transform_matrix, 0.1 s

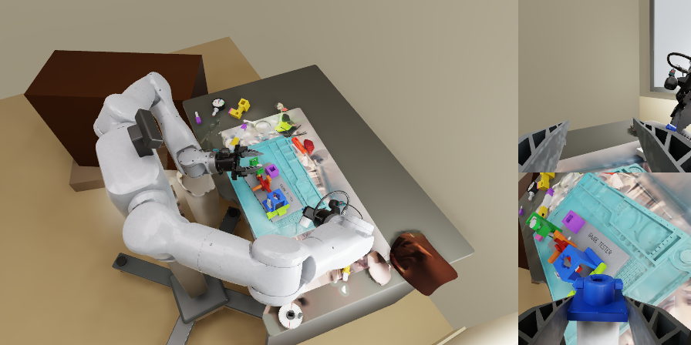R 449 -195 148, 1 70 -71, 67 -53 -52, 40. L 375 28 217, 86 -49 17, -50 -87 0, 55. Camera 68 -577 1118, 26 51 -82, 89 -45 0
right matrix: 0.746 0.666 0.007 0.449 0.469 -0.533 0.704 -0.195 0.473 -0.522 -0.710 0.148; gripper: 0.040
left matrix: -0.148 -0.495 0.856 0.375 0.079 -0.869 -0.489 0.028 0.986 -0.005 0.168 0.217; gripper: 0.055

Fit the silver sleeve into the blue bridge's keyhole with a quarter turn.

right matrix: 0.804 0.593 0.052 0.450 0.330 -0.516 0.791 -0.168 0.495 -0.618 -0.610 0.162; gripper: 0.024
left matrix: -0.194 -0.452 0.871 0.397 0.093 -0.892 -0.442 0.025 0.977 -0.004 0.215 0.233; gripper: 0.054
